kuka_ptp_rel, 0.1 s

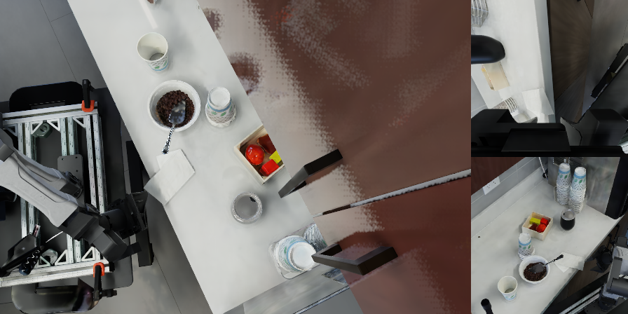R joints -49 69 29 -34 -35 31, 198 -51 46, 58 21 -79, -77 -18 -61, 50. Camera 444 -199 1246, 3 19 -98, 99 -12 1

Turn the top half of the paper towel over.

PTP_REL {A1 -0.64, A2 2.69, A3 -1.64, A4 3.85, A5 -1.59, A6 -0.99}
GRIP(49.6)
